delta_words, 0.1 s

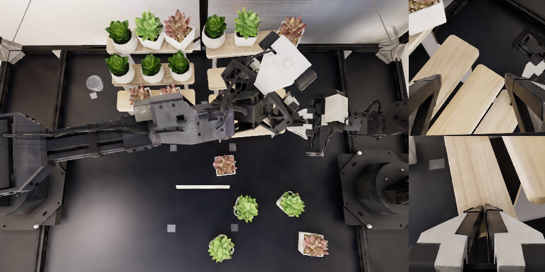R 205 646 172, -86 49 11, 13 1 99, 0. L 148 483 213, 58 62 53, 66 3 -75, 57. Camera 713, 0 98 21, 100 0 0

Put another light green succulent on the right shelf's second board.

R right 2 down 5 near 2 tipright 1 L left 21 down 19 near 69 tipnear 6 cw 19 tipleft 5 open 1
